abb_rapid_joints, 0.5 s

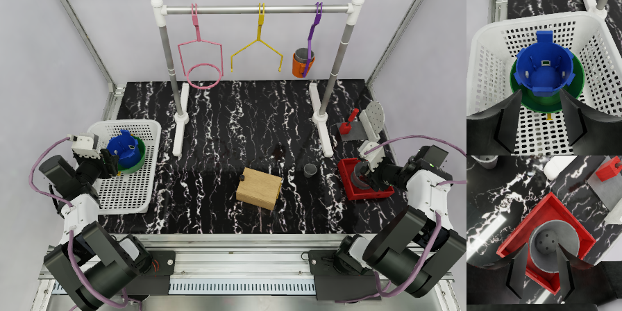R joints -40 72 45 -44 -43 -86, 254 -398 104, 63 36 -69, 70 -65 30, 38. L joints 41 64 28 10 44 20, 302 429 140, 94 -10 -31, -11 -99 -3, 50. Camera -119 10 850, 51 2 -86, 0 -100 -2
T_ROB_R: MoveAbsJ [-40.1,71.6,45.1,-44.1,-42.6,-86.4], vmax, fine, tool0;
T_ROB_R: g_MoveTo 38.3;
T_ROB_L: MoveAbsJ [40.9,63.8,27.6,10.1,43.8,20.4], vmax, fine, tool0;
T_ROB_L: g_MoveTo 49.6;

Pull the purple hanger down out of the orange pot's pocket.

T_ROB_R: MoveAbsJ [-28.4,65.9,49.7,-34.2,-40.6,-58.0], vmax, fine, tool0;
T_ROB_R: g_MoveTo 40.2;
T_ROB_L: MoveAbsJ [40.8,62.6,30.6,4.8,44.4,20.0], vmax, fine, tool0;
T_ROB_L: g_MoveTo 50.1;
